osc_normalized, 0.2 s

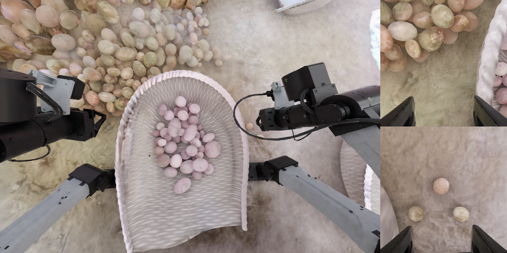R 177 -282 140, 21 -4 -98, 2 -100 4, 51. L 183 255 227, 51 -8 -85, -16 -99 -1, 50. Camera 53 1 573, 25 -4 -97, -4 -100 3

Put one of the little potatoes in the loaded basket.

[0.030, -0.027, -0.216, 0.018, 0.128, 0.037, -0.03, 0.000, 0.000, 0.000, 0.000, 0.000, 0.000, -0.03]
